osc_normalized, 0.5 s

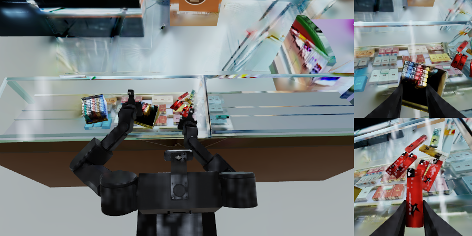R 492 -58 52, 82 11 -55, -3 -97 -24, 22. L 510 208 179, 76 -14 -64, -12 -99 7, 33. Camera -146 20 1181, 49 -2 -87, -3 -100 1

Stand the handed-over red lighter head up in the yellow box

[0.046, 0.097, 0.127, 0.230, -0.321, 0.377, 0.77, -0.012, -0.089, -0.002, -0.050, 0.055, -0.044, 0.32]
